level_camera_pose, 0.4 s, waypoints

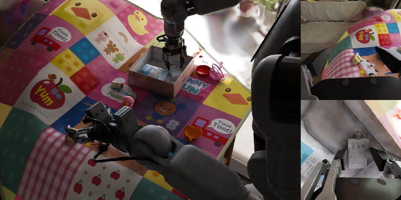R 99 932 1248, 6 99 12, 95 -10 30, 53. L -212 779 792, -74 28 61, 64 -1 77, 98. Camera 959, 0 66 75, 100 0 0
R525733562506599512595490530053 L447695448426528561564499577098

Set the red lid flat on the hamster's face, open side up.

R527719561506599512595490530054
